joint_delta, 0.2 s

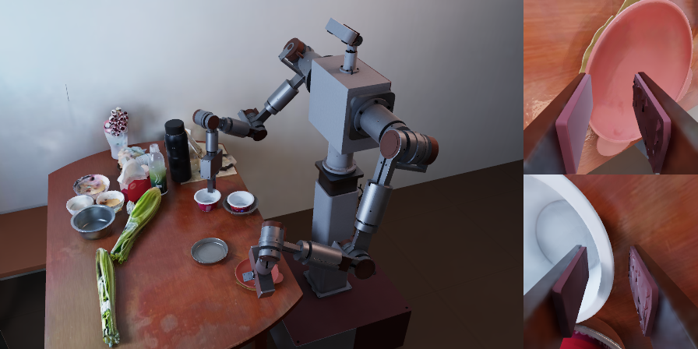R joints 131 -80 -107 -84 30 111 57, 480 -233 58, 11 17 -98, -56 -80 -21, 25. L joints -110 -77 100 -98 -49 108 -20, 478 348 70, -5 -52 -86, -8 -85 52, 24. Camera 870 1474 1318, -28 -78 -56, -94 34 0

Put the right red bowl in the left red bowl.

R497500498502499494499501 L441454579533569497443501
